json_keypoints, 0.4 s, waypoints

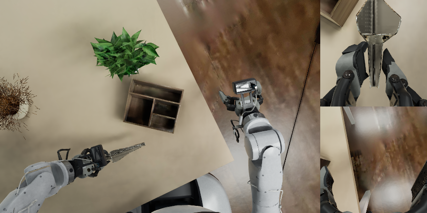R 453 -248 194, 79 11 -61, 12 -99 -2, 121. L 255 228 150, 16 -68 -72, -97 -23 0, 20. Camera 335 26 1375, 7 -1 -100, -10 -100 0
{"right": {"points": [358.7, -261.0, 267.3, 444.8, -178.5, 195.6, 461.6, -318.1, 193.2]}, "left": {"points": [236.0, 309.0, 236.0, 235.8, 222.9, 150.1, 274.5, 232.1, 150.0]}}

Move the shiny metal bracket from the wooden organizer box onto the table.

{"left": {"points": [197.8, 344.9, 160.6, 210.6, 252.6, 84.3, 229.3, 259.3, 82.0]}}
